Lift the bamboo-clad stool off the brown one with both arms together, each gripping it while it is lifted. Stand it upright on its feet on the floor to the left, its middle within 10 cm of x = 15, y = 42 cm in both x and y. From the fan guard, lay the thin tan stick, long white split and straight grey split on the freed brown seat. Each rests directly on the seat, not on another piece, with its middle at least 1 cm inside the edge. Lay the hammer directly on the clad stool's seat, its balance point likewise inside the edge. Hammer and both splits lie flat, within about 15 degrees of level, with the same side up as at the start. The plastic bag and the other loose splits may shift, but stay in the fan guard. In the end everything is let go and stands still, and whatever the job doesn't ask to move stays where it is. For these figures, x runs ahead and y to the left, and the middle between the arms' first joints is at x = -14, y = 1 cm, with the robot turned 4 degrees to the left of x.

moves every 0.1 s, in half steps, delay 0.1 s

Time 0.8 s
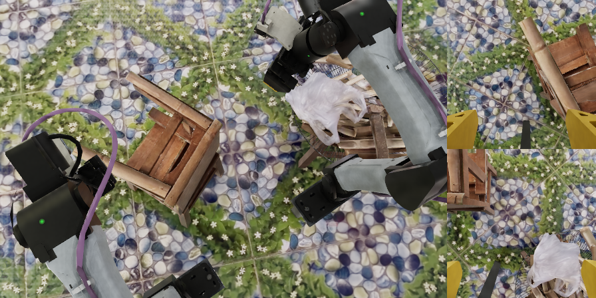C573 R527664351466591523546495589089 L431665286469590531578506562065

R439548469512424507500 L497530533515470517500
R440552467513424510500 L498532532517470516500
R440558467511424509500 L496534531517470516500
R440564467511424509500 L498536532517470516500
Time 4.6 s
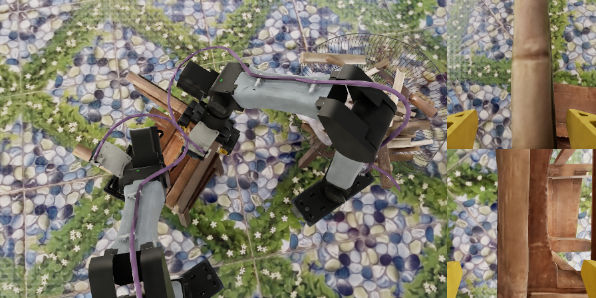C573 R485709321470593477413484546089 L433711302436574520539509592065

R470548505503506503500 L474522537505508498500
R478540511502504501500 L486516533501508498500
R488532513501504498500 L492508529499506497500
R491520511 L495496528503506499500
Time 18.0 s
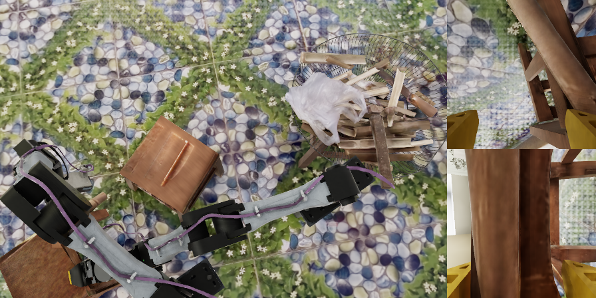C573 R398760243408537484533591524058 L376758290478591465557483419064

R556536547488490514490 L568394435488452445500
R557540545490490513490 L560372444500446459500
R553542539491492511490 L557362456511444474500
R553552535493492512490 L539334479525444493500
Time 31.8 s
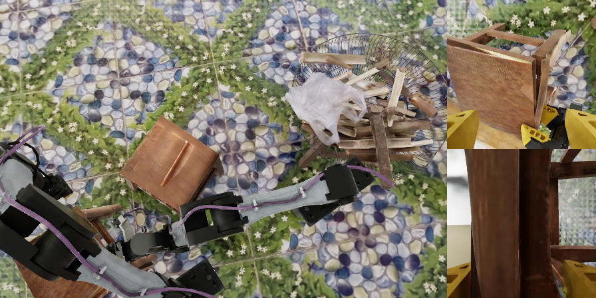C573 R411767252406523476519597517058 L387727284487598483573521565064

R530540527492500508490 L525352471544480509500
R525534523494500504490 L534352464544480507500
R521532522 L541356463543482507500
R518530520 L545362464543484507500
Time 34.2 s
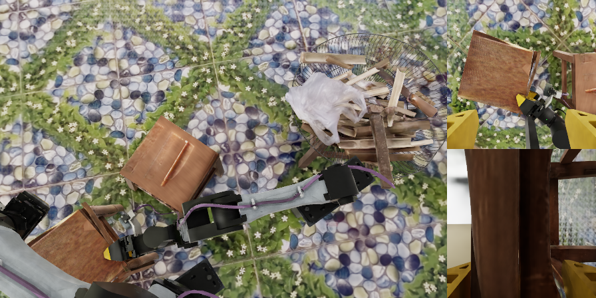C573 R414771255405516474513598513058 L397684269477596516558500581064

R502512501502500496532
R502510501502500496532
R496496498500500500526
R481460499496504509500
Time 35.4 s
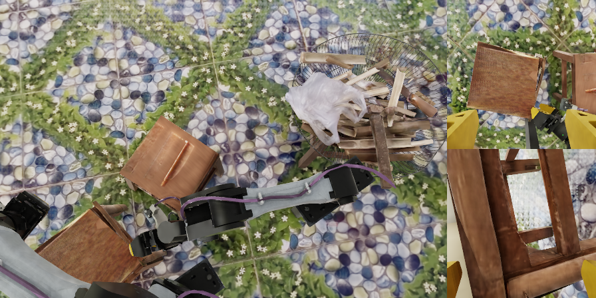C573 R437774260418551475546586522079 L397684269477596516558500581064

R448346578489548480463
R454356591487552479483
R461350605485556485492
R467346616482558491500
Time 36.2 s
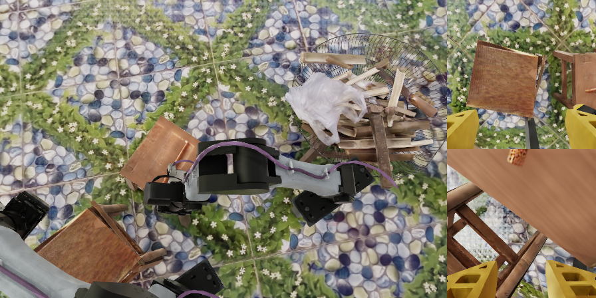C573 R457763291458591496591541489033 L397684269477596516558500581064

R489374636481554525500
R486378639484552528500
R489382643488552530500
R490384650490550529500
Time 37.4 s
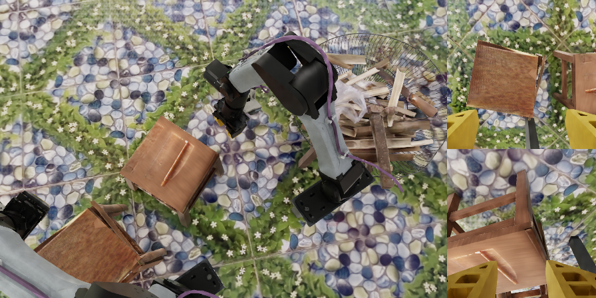C573 R503747349484596478559492419033 L397684269477596516558500581064

R562396670522540500500
R573402670523542497500
R587412668526542494500
R598420668530542491500
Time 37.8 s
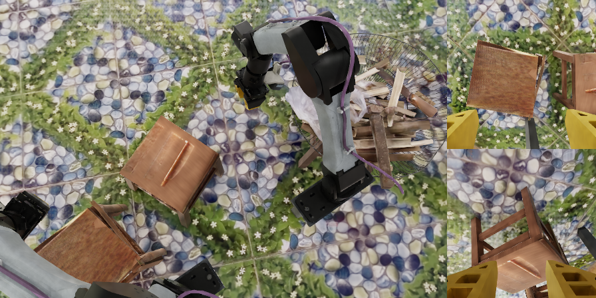C573 R516738364483596476542485410033 L397684269477596516558500581064

R612434659532540490500
R622440656534540486500
R632442652538540486500
R639442652541540484500
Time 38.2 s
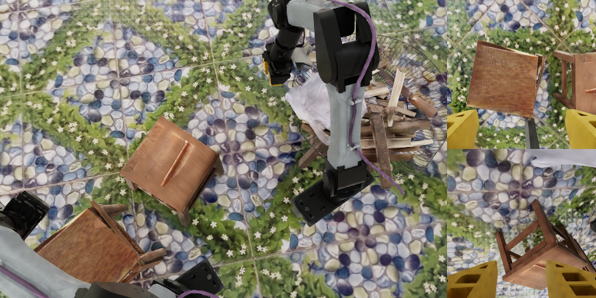C573 R535732379482596477521481404033 L397684269477596516558500581064

R648446641543538485500
R657448634545536484500
R665454620546532482500
R673456610547530480500
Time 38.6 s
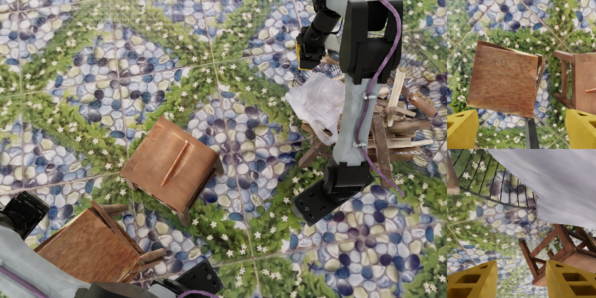C573 R557729389479596483501483401033 L397684269477596516558500581064

R679464602546526478500
R686470596546524478500
R680488587545522475500
R676502583546518473500
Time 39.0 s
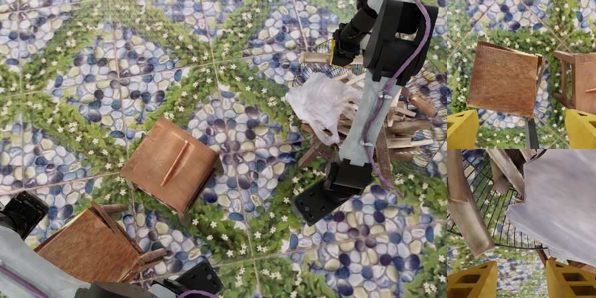C573 R581731391477597489486486402033 L397684269477596517558500581064

R637520587544512473500
R609530599547508470500
R580508606546504467500
R563484610546502467500
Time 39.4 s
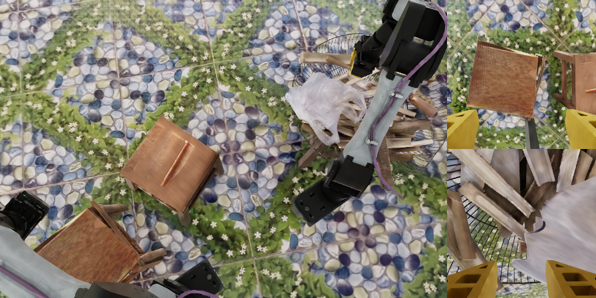C573 R596740388474596490480485403033 L397683269477596517558500581064

R560464607546504467500
R559460604543506468500
R558460602543506468500
R557460599542506467500
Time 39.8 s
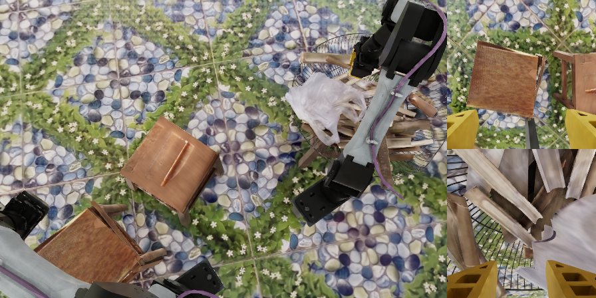C573 R596742390475597492481487403033 L397683269477596517558500581064

R554460596540506471500
R547460586537506474500
R535462573532506481500
R526468558528504485500
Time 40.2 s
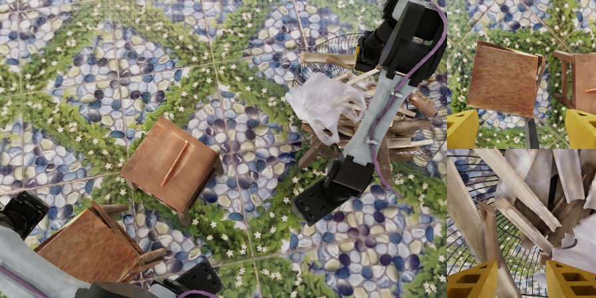C573 R601741395483599499480496402033 L397683269477596517558500581064

R516476545522502489500
R510488534516500493500
R504498521510498497500
R500504511
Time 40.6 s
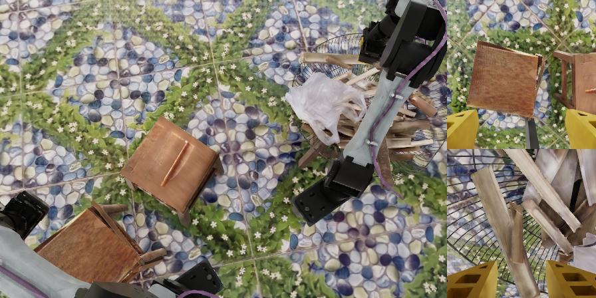C573 R603737401488599508478506403033 L397683269477596517558500581064

R500504504
R498504499
R497504497
R497504497
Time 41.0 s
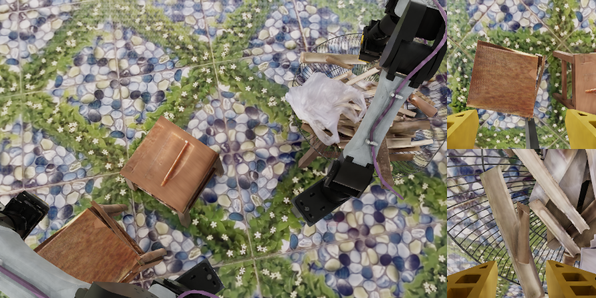C573 R603737402489599510478508403033 L397683269477596517558500581064

R497504497
R497504497
R497504497
R497504497
R497504497
R497504497
R491534501500500500500
R482562506503502499500
R481590505
R476612496500504500500
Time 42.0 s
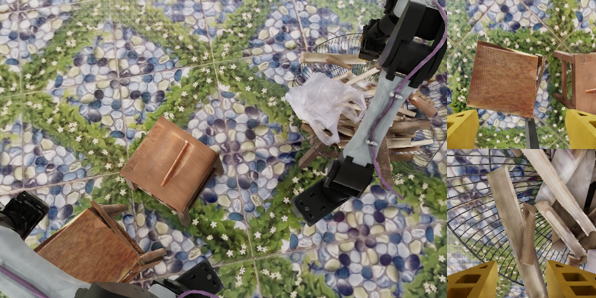C573 R603738404490599514479511403033 L397683269477596517558500581064

R480620492497506503500
R484614491495506502500
R489596495495506502500
R489582495495504502500
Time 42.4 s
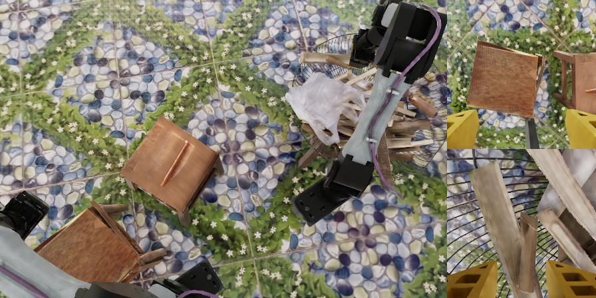C573 R601751404490599514480511403033 L397683269477596517558500581064

R494566493492504503500
R499554491492504503500
R502540494495504502500
R500532489495504502500
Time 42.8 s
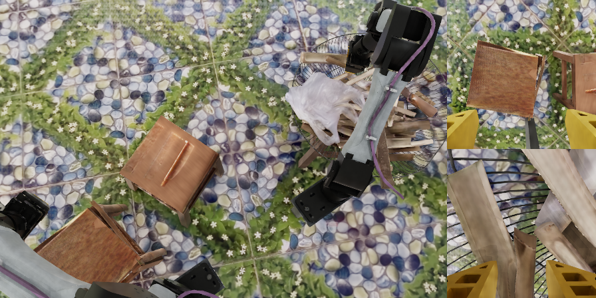C573 R600758404490599512480510403033 L397683269477596517558500581064

R499530487495504502500
R499530487495504502500
R498530488495504502500
R498530488495504502500
R498528488495504502500
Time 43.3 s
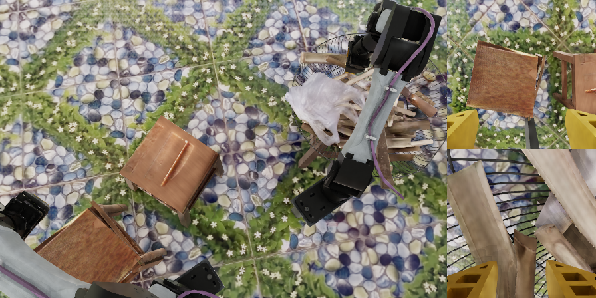C573 R600759404489599511480509403033 L397683269477596517558500581064

R499518493
R500506500
hold
hold
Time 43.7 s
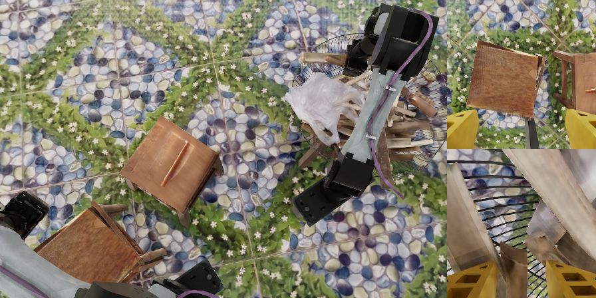C573 R600762403489599510478507403033 L397683269477596517558500581064

hold
hold
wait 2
R501500498500500500495
R501502498500500500495
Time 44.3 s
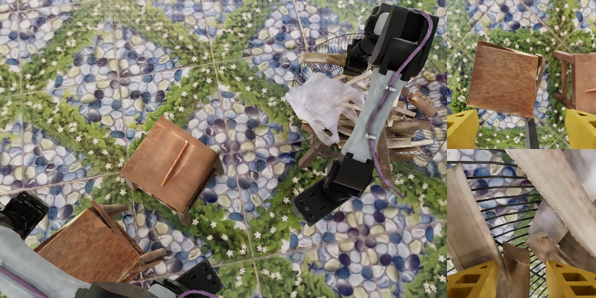C573 R600762403489599510478507403032 L397683269477596517558500581064

R501500498500500500492
R499500497500500500492
R499502497500498500492
R499500497500498500492
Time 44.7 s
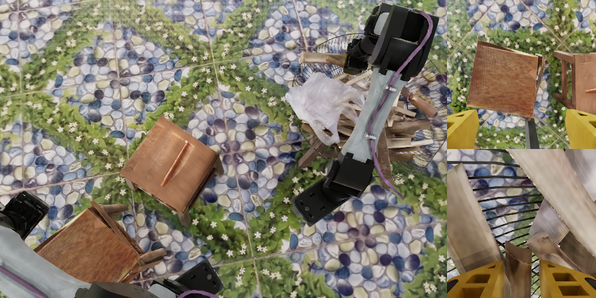C573 R600761403489599510478508403021 L397683269477596517558500581064

R500502496498500499492
R498502495498500499492
R498502495498500499495
R498502495497500501495
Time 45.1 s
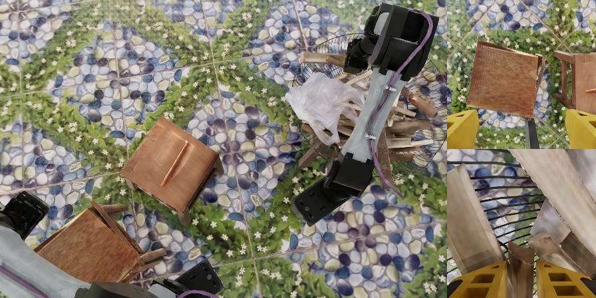C573 R600761404489599511478508403018 L397683269477596517558500581064

R500474500500500500506
R501446503503500499500
R496410505504496502500
R490372504504494502500
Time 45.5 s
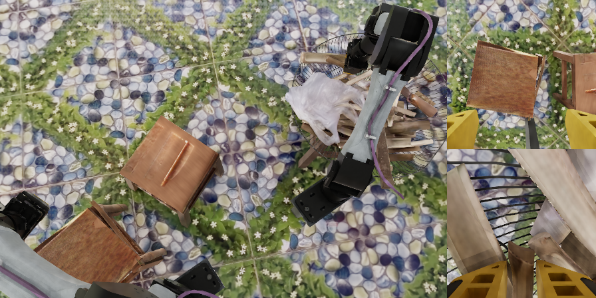C573 R600761403489599510478508403018 L397683269477596517558500581064

R454354511509480510500
R420354517512464518500
R379382511511448526500
R350408501509438532500
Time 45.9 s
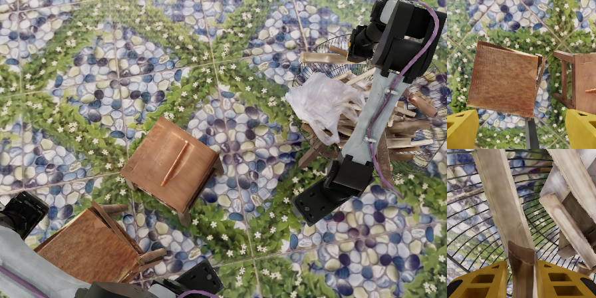C573 R596746406485598514485511402018 L397683269477596517558500581064

R340426495507434535500
R343428492509434536500
R347434489512434533500
R345438488515434532500
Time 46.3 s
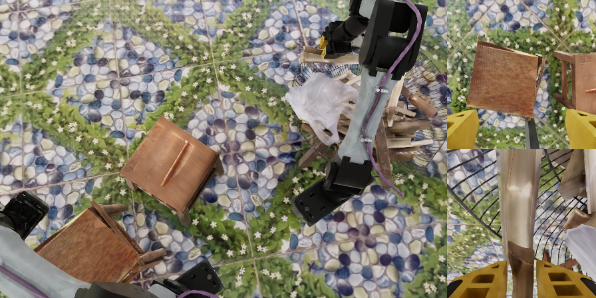C573 R573742405467594506514511402018 L397683269477596517558500581064

R340454480514432529500
R335468465511432526500
R337488448509432521500
R342508433506434518500
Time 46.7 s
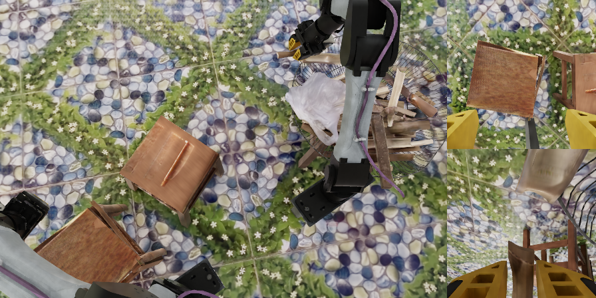C573 R549740402457590497545519412018 L397683269477596517558500581064

R351526421506436511500
R356538424509438510500
R361546421510438506500
R367552419511440505500
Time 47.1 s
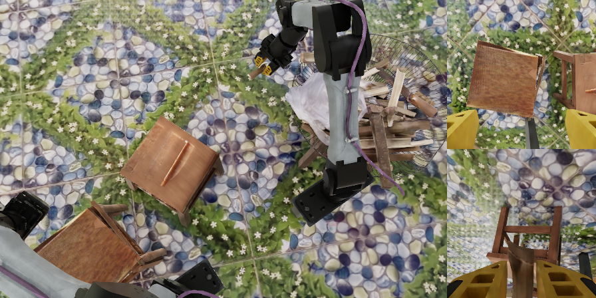C573 R524745390457589484570522432018 L397683269477596517558500581064

R370552410513440501500
R376550408515440500500
R380540408520438498500
R386532410523436497500
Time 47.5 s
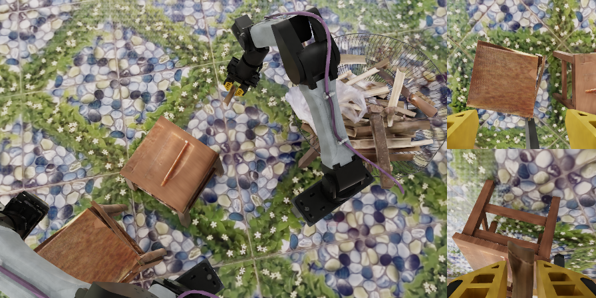C573 R502752374463589474588525459018 L397683269477596517558500581064

R394520411525438497500
R399514413527438498500
R405508416529438499500
R409504417529438499500
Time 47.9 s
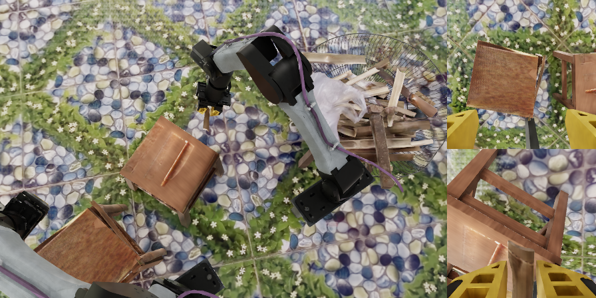C573 R483755357473592473596526494018 L397683269477596517558500581064

R410500420530438500500
R406498424533438503500
R405498426535438504500
R406502429535438504500
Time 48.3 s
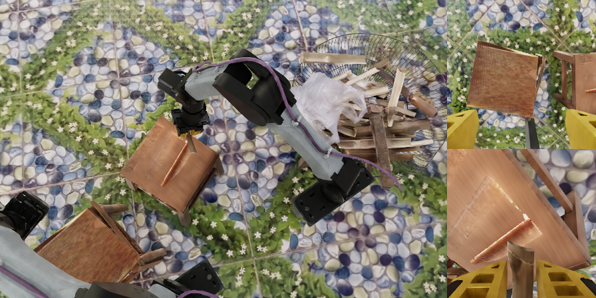C573 R469756341481595476593525528018 L397683269477596517558500581064

R408508430535438504500
R410512429536440502500
R416520426536438502500
R419526423535438499500
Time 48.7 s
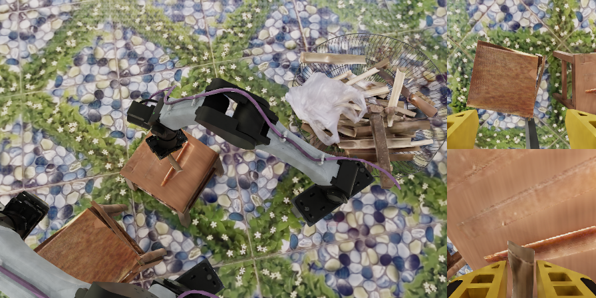C573 R451759324484598487575520563018 L397683269477596517558500581064

R436544435531446498500
R450558447528454496500
R479562478520470493500
R496558500515484495500
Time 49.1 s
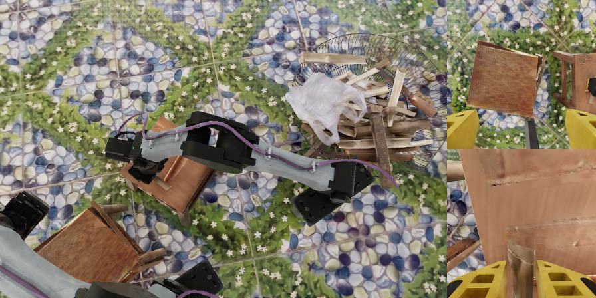C573 R441768311485599495556513582018 L397683269477596517558500581064

R502530516510492496500
R497506518509496499500
R495504517509496499500
R498504516508498501500
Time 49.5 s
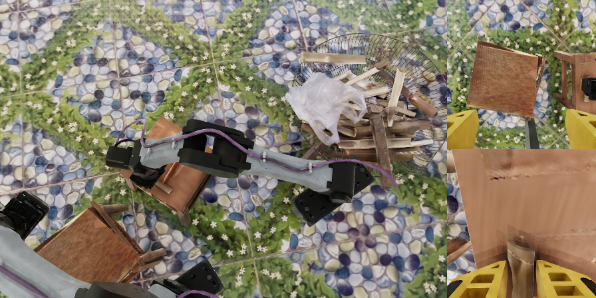C573 R441771311487599495555511583018 L397683269477596517558500581064

R498504516508498501500
R498504516508498501500
R498504514507498499500
R498504514507500499500
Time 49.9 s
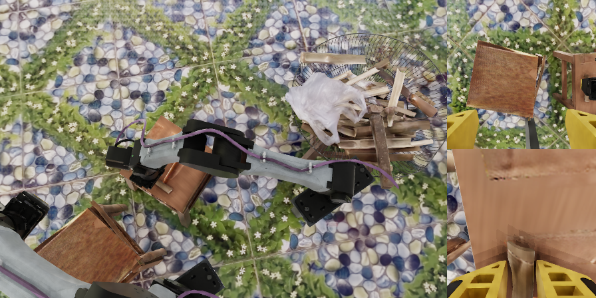C573 R441771312487599496554510584018 L397683269477596517558500581064

R500504511
R501504507
R502504505
R503504503
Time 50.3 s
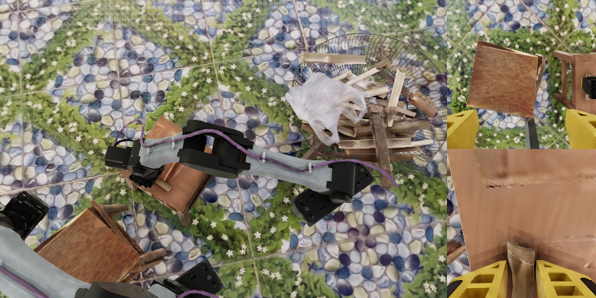C573 R441771313487599499553508584018 L397683269477596517558500581064

R503504503
R504504502
R504504502
R504504502
R504504502
R504504502
R504504502
R504504502
R504502502500500500532
R504502502500500500532
R497492503499500502519
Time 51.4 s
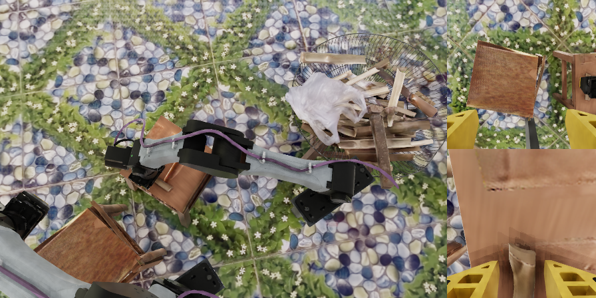C573 R440771313486599499553508584039 L397683269477596517558500581064

R495480502499500502500
R495446502
R496414500
R507386503496504505500
